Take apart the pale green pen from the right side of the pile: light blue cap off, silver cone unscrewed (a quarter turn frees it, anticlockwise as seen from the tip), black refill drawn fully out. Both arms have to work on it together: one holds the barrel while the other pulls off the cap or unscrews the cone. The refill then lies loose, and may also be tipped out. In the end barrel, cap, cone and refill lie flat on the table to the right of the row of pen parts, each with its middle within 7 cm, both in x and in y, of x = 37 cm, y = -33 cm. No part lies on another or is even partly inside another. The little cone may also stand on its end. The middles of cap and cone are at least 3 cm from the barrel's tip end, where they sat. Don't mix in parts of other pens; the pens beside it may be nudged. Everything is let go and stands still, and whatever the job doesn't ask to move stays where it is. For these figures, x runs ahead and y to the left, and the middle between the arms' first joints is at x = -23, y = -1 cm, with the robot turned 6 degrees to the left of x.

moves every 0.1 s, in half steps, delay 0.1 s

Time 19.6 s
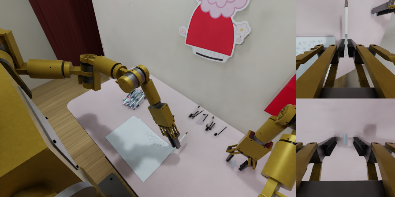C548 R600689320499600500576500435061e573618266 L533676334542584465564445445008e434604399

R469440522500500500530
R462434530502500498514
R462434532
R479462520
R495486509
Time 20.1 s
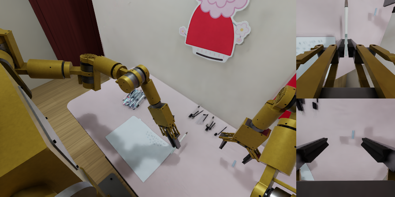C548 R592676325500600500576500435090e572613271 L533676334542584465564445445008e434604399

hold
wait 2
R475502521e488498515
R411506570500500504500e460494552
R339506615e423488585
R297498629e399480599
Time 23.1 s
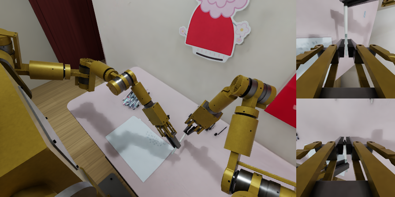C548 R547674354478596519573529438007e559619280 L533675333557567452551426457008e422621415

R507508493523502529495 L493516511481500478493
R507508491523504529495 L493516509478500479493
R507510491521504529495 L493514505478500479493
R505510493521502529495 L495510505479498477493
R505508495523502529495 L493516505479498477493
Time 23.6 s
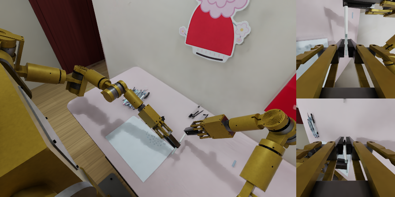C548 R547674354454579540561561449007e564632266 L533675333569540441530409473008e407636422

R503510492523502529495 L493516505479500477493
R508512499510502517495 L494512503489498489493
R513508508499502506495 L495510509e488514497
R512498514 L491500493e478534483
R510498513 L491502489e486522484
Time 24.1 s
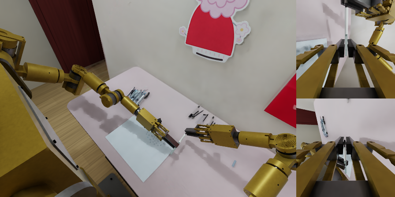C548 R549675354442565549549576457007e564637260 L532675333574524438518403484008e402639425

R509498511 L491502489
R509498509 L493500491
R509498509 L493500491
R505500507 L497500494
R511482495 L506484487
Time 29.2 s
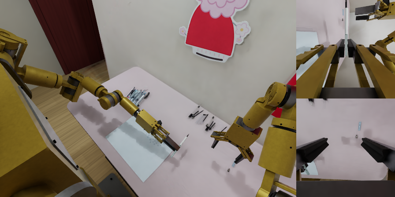C548 R579672325499600500575501434090e572613270 L532671328574524437518403484008e400644419

R337496617e411476602
R340490604e410472592
R391490565500496498500e436476561
R450492528e469486526
R487496507
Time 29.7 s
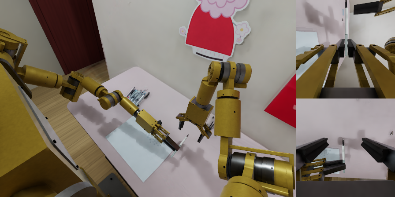C548 R548672347500600500576500435090e555608288 L532671328574524437518403484008e400644419

hold
hold
hold
R500500500500500500460
R500500500500500500460
R500498500500500500460
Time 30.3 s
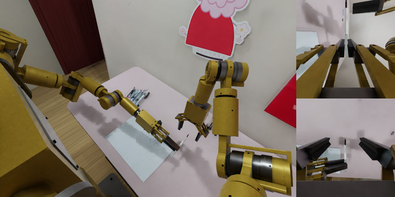C548 R547672347500600500576500435071e554608289 L532671328574524437518403484008e400644419

R500500500500500500460
R502500500500500500460
R500500500500500500469
R500500500500500500488
hold
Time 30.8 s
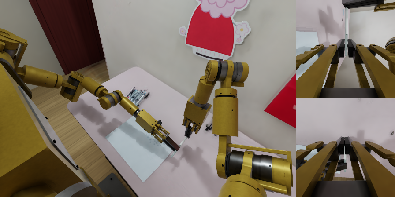C548 R547672347500600500576500435002e554608289 L532671328574524437518403484008e400645419

hold
R507500509 L493500493
R516500518 L486500484
R520498521 L483500478
R518498520 L482500480
R517498522 L482500480
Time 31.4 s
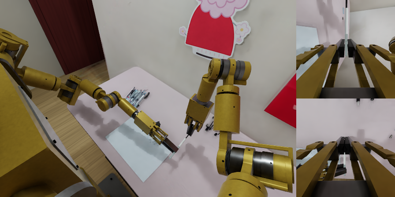C548 R550672351500600500576500435002e554605290 L530671326574524438518403483008e397648416

R514498520 L486500482
R514498518 L486502482
R514498518 L486500482
R512496516 L486500482
R510498515 L488500484
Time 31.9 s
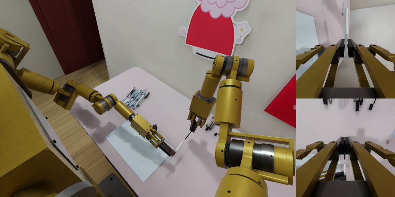C548 R555672355500600500576500435002e552599293 L526671321574524438518403483008e394652411

R510498515 L488500486
R508498513 L489500489
R507498511 L491500489
R507498509 L491500491
R507498509 L493500491
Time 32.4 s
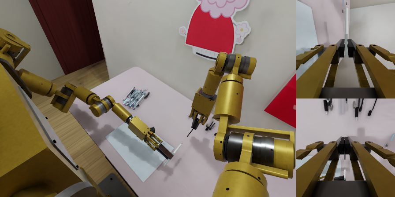C548 R558672359500600500576500435002e550594295 L524671319574524437518403484008e392655408

R503498506 L495500493
R510482497 L507484489
R522468489 L520468486
R517478494 L513476490
R506494501 L504490497
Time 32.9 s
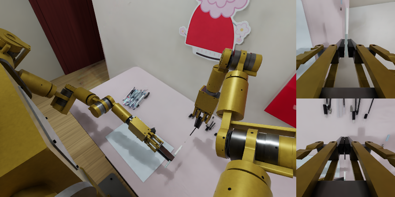C548 R561668358500600500576500435002e551591295 L525668316574524437518403484008e393655405

hold
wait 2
R521514490e513510492
R577550465502500504499e544536469
R640588428e574562440
R678608391e584574420
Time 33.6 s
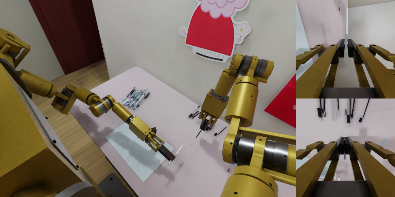C548 R571674355499600502577502436002e556594291 L525667315574524437518403484008e393655405

R672598378496504498499e575566416
R614564405496504498499e548542439
R548528453e522520470
R512508487
hold
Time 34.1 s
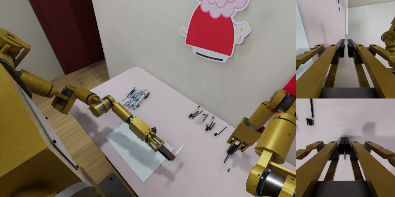C548 R600690335500600500576500435002e569606277 L525667315574524437518403484008e393655405

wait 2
R498502500
R498504500
R500506500
R500506500
R500504500
R498504500
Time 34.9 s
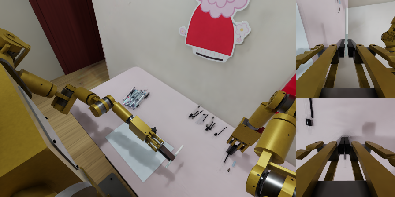C548 R600691335500600500576500435002e569606277 L525667315574524437518403484008e393655405

hold
hold
hold
hold
R500500500500500498540
R500498500500500498540
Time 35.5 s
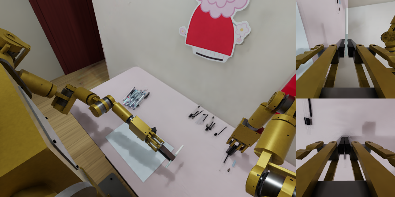C548 R600691335500600501576500435009e569606277 L525667315574524437518403484008e393655405

R500486500500500500540
R500474500500500500540
R482452500500500498540
R460438499500500498537
R454436496500500500521
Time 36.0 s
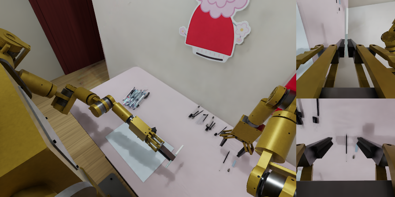C548 R596684335500600500576500435076e569606277 L525667315574524437518403484008e393655405

R456436497500500498509
R454432498
R454434500
R472460501
R496490503
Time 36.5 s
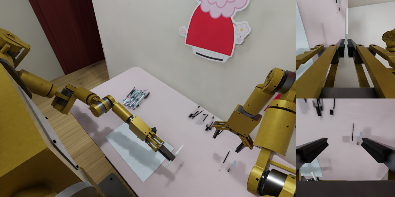C548 R585668333500600500576500435090e569604277 L525667315574524437518403484008e393655405

hold
hold
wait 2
R486500500e498506502
R447500506e485520510
R398502508500498502500e467536522
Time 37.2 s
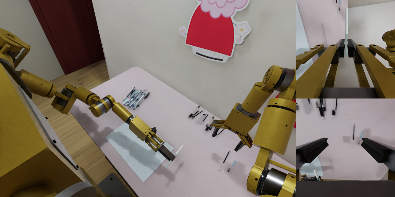C548 R582667334501600500575499434090e568605278 L525667315574524437518403484008e393655405

R362504506e450548528
R347506496e440552531
R347504485e436552529
R362504477e439546525
R392502475e447536518
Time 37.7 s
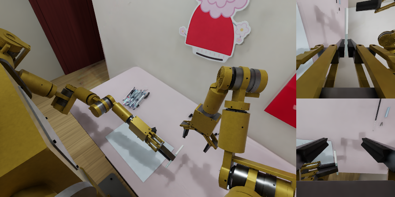C548 R547667332500600500575500434090e556617284 L525667315574524437518403484008e393655405

R435502484e467522510
R472502495e486510502
R494500499
hold
hold
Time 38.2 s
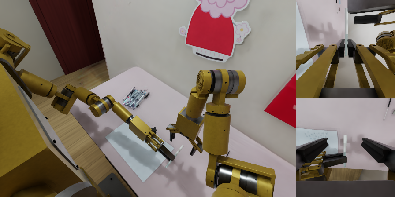C548 R536667329500600500576500435090e550621286 L525667315574524437518403484008e393655405

hold
R498500498500502500460
R497502496500502500460
R496502498502500500460
R498502498500500500460e517492492
R500500498500500500460e517490494
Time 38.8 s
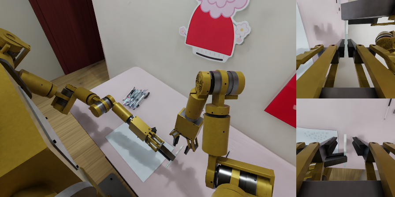C548 R534667328500600500576500435039e550621286 L525667315574524437518403484008e393655405

R506498499500500498469
R500500500500500500488
R500500500500500500494
R500500500500500500494
R500500500500500500494
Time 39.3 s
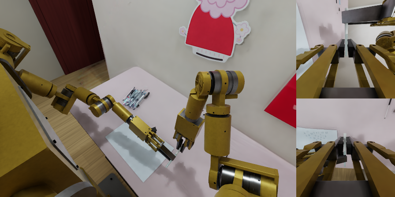C548 R535667328500600500576500435007e551621285 L525667316574524437518403484008e393655405

L500500500500500500540
L500500500500500500540
L493488505500500500540
L486478512500500500526
L471450527500500500513
L457430539500500500506
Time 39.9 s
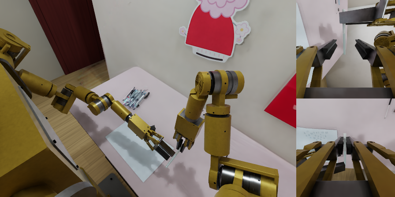C548 R535668328500600500576500435007e551621285 L522662318574525437519403484058e392655407

L475452525
L495486507
hold
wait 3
R505502507e502498500
R523508523502502502494e508496497
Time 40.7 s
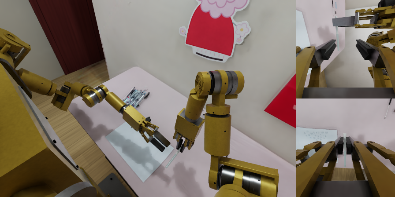C548 R535668328500600500576500435007e552620285 L519656322574524437518403484059e390655410

R548516540502502504494e515490494
R575524547502504504494e521486492
R599534548502504504494e526484489
R620544541e530482487
R632550524500504500494e530480485
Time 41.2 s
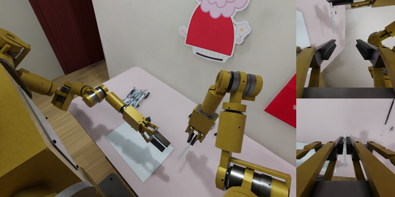C548 R553675340497600502576504435007e556618284 L519656322574524437518403484059e390655410

R638554507498504498494e530480485
R630556490497502496494e528482485
R609550479497500496494e524484487
R581540478496498498494e517488490
R547522481e511492495
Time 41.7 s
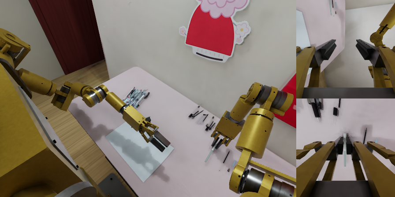C548 R585689341500600501576501435007e563613281 L519656322574524437518403484059e390655410

R517506494e504498497
hold
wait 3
R500502498
R500504498
R500506500
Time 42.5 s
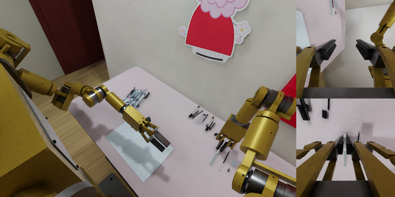C548 R589690339500600500576500435007e564612280 L519656322574524437518403484059e390655410

R500504500
R498504500
R500506500
R500504500
hold
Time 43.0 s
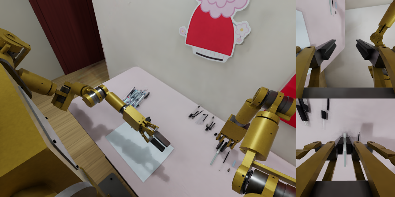C548 R590691339500600500576500435007e564612280 L519656322574524437518403484059e390655410

hold
hold
R500500500500500500540
R500498500500500500540
R500486500500500500540
R500474500500500500540
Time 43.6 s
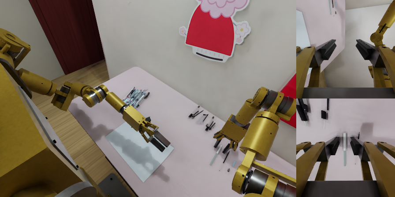C548 R589691339500600500576500435040e564612280 L519656322574524437518403484059e390655410

R500436500500500498540
R500402502500500498533
R503388506502500498517
R503386506502500500506
R503432506
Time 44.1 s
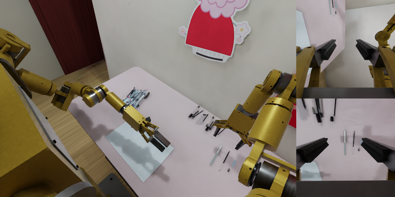C548 R589671338500600500576500435090e565603282 L519656322574524437518403484059e390655410

R501478506
hold
hold
hold
hold
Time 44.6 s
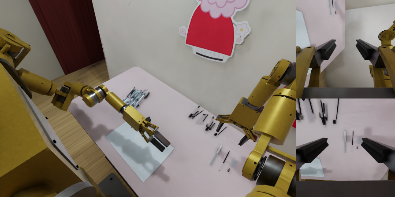C548 R589665339500600501576501435090e566598283 L519656322574524437518403484059e390655410

hold
hold
hold
hold
hold
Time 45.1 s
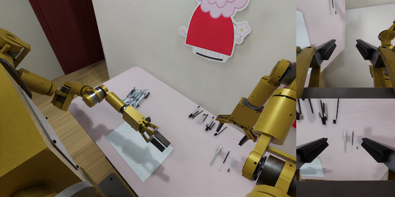C548 R589665339500600501576500435090e566598283 L519656322574524437518403484059e390655410

hold
hold
hold
hold
hold
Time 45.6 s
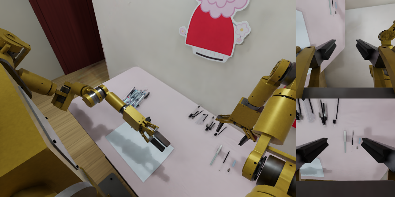C548 R589665339500600501576500435090e566598283 L519656322574524437518403484059e390655410

done
